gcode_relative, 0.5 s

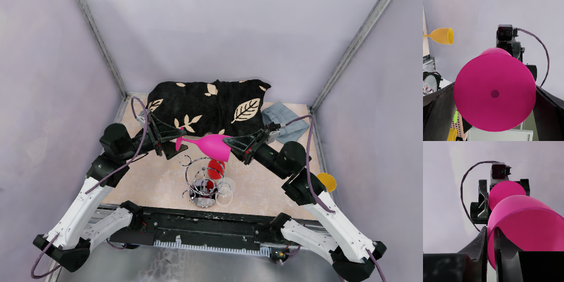R 176 -58 452, 59 80 3, 0 4 -100, 6. L 187 87 423, 53 -85 -3, 0 -4 100, 77. Camera -179 -30 1000, 54 3 -84, 8 -100 1

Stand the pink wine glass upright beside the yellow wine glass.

T1 G91 G1 X-0.5 Y0.6 Z-0.2 A0.0 B0.0 C0.0 S0.0
T2 G91 G1 X0.0 Y0.0 Z0.4 A-0.2 B0.3 C0.0 S89.0
